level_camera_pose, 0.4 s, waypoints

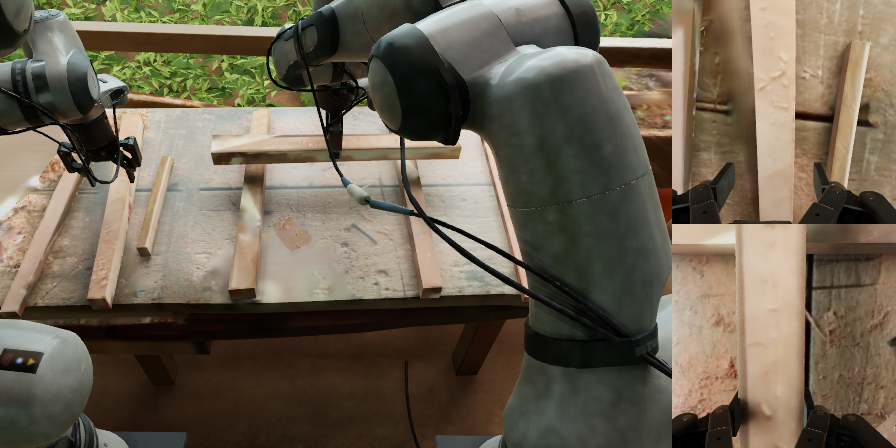R 7 710 841, 0 100 -1, 4 -1 -100, 53. L -447 725 742, 1 100 1, 99 -1 15, 74. Camera 797, 1 75 66, 100 -2 0
R502678460500600499504499400053 L388681435501600501599499515074

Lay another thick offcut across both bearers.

R502682461500600500504500400013 L388690436500600500599499515073
